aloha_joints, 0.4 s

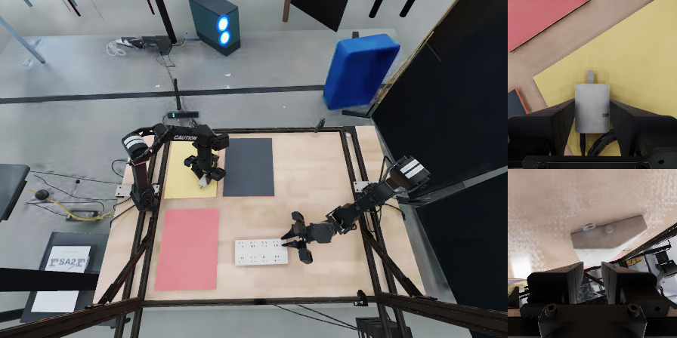R joints 32 99 28 37 16 30, -167 -99 47, -18 82 -54, -96 -3 28, 21. L joints 37 113 67 -68 17 -18, 103 235 23, -46 14 -88, 49 86 -12, 36. Camera -263 20 929, 42 -1 -91, -2 -100 0
[0.642, 1.964, 1.162, -1.178, 0.293, -0.314, 0.46, 0.566, 1.724, 0.495, 0.645, 0.287, 0.518, 0.26]

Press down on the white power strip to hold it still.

[0.599, 1.885, 1.203, -1.262, 0.283, -0.332, 0.00, 0.566, 1.724, 0.495, 0.645, 0.287, 0.518, 0.25]
